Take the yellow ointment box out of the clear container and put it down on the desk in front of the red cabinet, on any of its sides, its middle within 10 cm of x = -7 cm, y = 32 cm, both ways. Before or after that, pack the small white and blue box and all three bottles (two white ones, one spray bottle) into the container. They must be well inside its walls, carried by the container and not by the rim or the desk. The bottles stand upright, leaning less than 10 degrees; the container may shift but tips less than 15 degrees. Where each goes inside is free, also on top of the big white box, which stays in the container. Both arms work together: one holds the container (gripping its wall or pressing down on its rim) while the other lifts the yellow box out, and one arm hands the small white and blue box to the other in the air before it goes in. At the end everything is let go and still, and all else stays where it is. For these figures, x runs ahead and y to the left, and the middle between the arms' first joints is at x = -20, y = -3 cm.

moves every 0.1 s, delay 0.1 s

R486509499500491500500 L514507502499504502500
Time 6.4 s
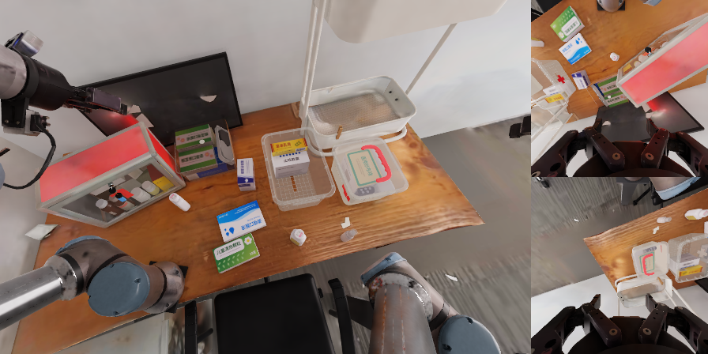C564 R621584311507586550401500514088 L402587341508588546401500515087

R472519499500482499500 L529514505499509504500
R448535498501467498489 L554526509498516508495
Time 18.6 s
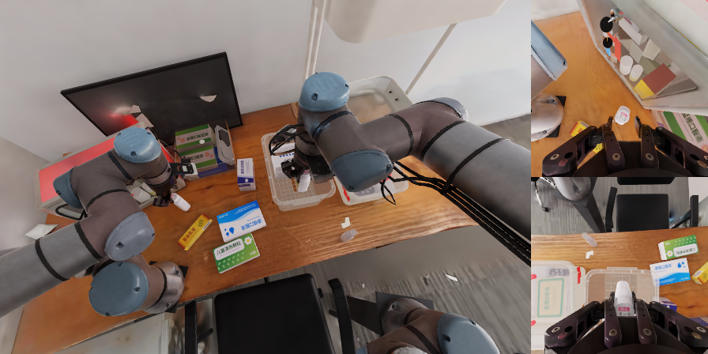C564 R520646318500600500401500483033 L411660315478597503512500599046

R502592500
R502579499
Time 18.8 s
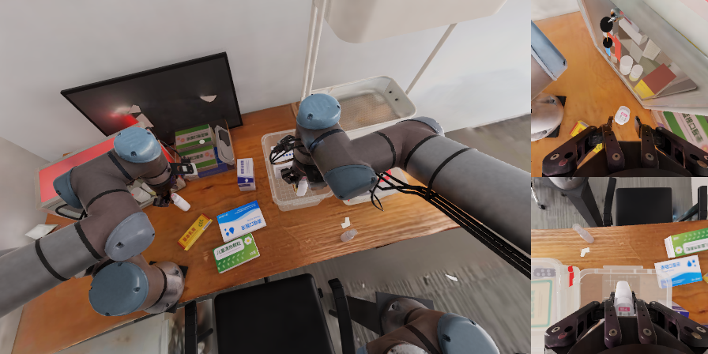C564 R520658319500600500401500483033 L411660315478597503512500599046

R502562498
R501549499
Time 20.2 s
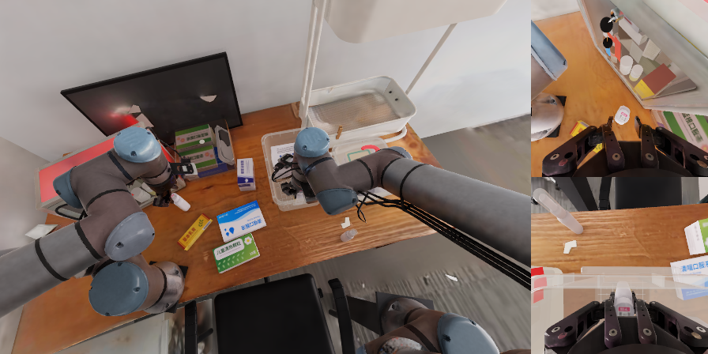C564 R521675318500600500401500483033 L411660315478597503512500599046

R500499500500500500519 L497508500501511508500
R500499500500500500519 L494518500501511508500
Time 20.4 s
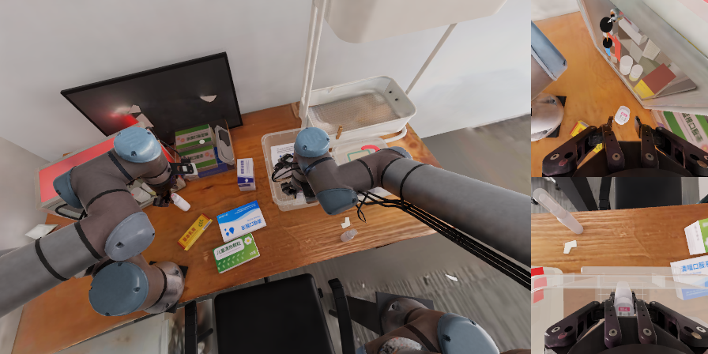C564 R521675318500600500401500483035 L411660315476597504516500599046

R500498500500500500519 L491528500501509507500
R500483500500500500516 L490531501500506505500
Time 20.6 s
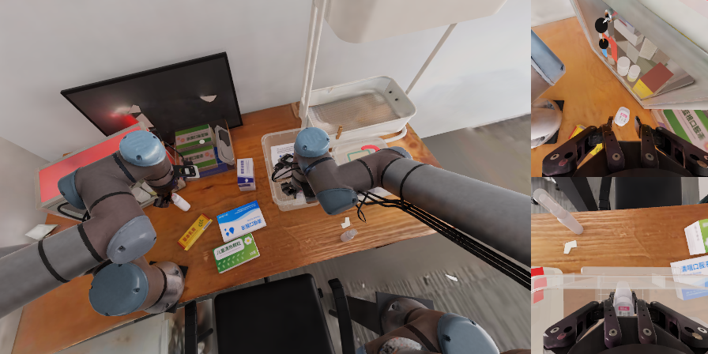C564 R521675318500600500401500483051 L410662315473596505519500598046

R500467501 L490532502500503503500
R499441501 L492523501500502502460
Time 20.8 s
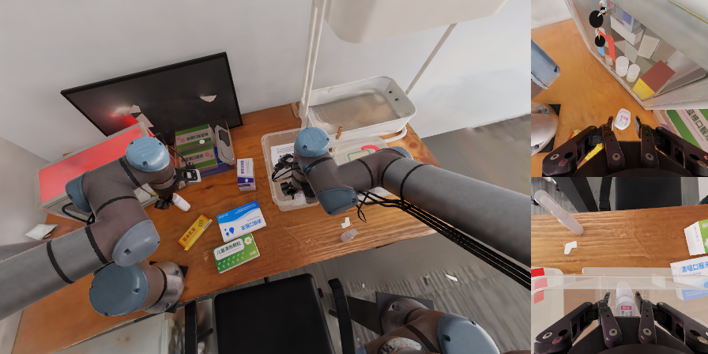C564 R521674318500600500401500483052 L409666315472596506522500598046

R500420501 L495514500500501501460
R505416496500495500500 L497506500500500500460
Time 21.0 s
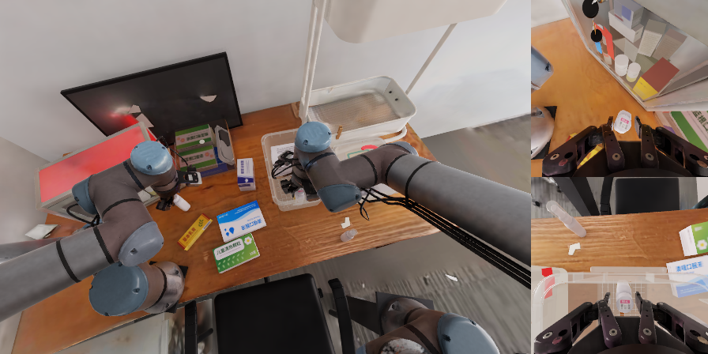C564 R521664318500600500401500483052 L408669315471596506522500597040

R510417491500490500500 L499501499
R523433479500480500500 L500498499500500500465
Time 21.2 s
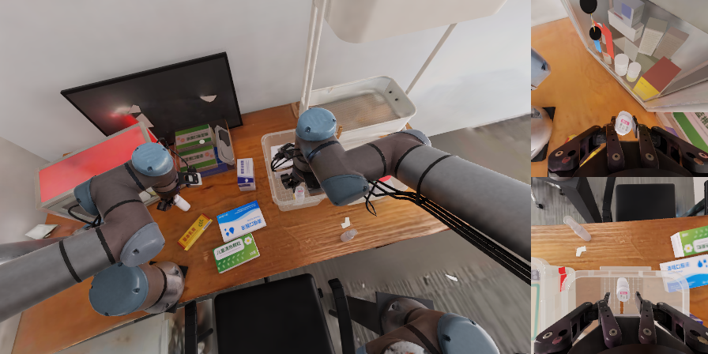C564 R522653317500600499402500480052 L408669315471596506522500597031

R534447468501471501500 L501497499500500500469
R551469453501465501500 L509484499500501500469
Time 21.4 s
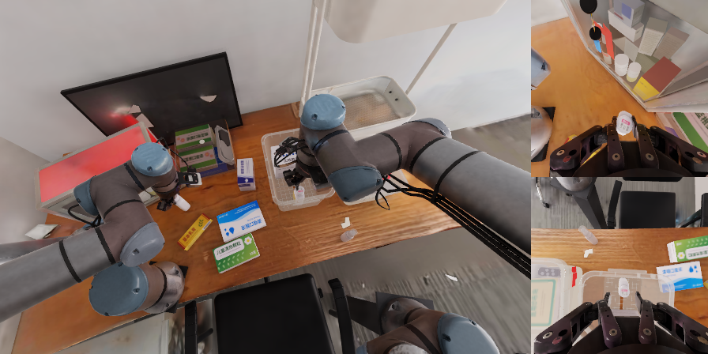C564 R525646314500600500405500470052 L408669315471596506522500597031

R564488440500462500500 L518472500500502500469
R573507432500463500500 L540457504
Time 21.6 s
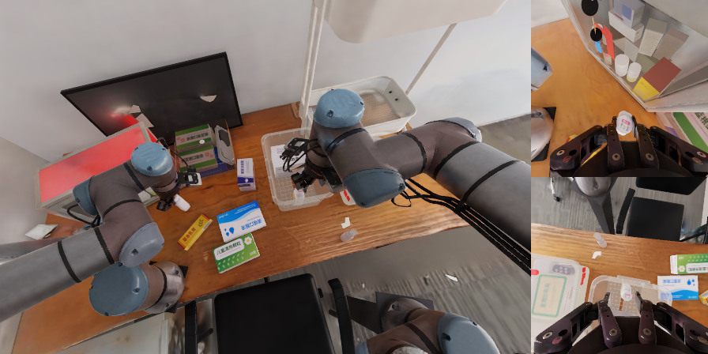C564 R530644309500600500409500459052 L409667315471596506523500597031

R577519427500465500500 L559447506500503500490
R576531428500464500500 L576442510500504500490
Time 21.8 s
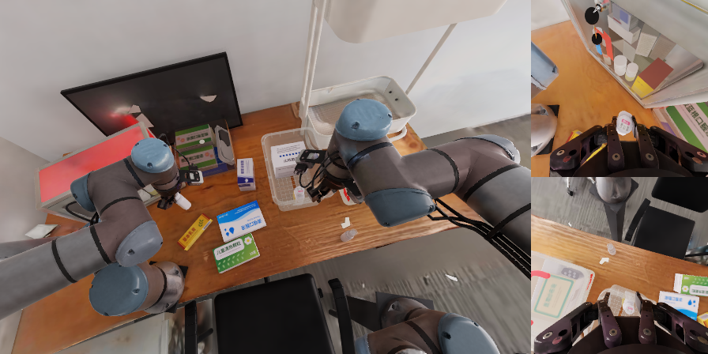C564 R542645299500600500418500442052 L416660316471596507524500597031

R573539430500463500500 L588442512500504500490
R556541446500468500500 L596443513500504500490
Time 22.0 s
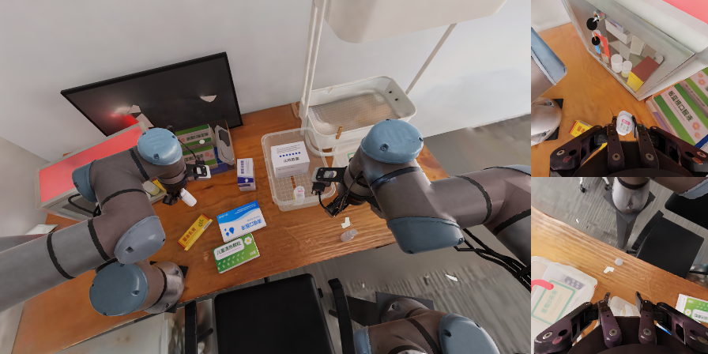C564 R551649290500600500428500431052 L426653317471596507526500597031

R541540460500474500500 L600446514500503500490
R524530476500483500500 L603448515
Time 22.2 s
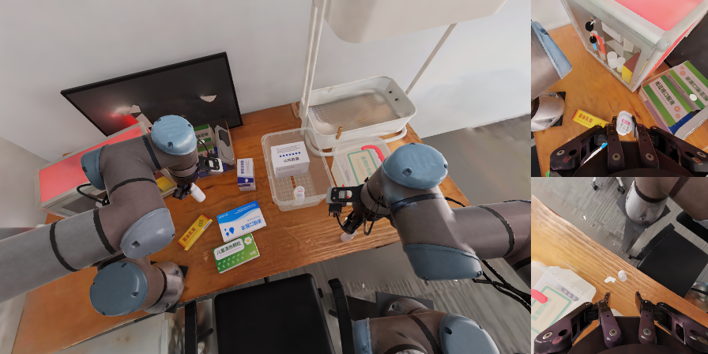C564 R556654285500600500437500422052 L438646319471596508527500596031

R514520486500490500500 L605450515500503500490
R507511493500495500500 L606451516500503500490
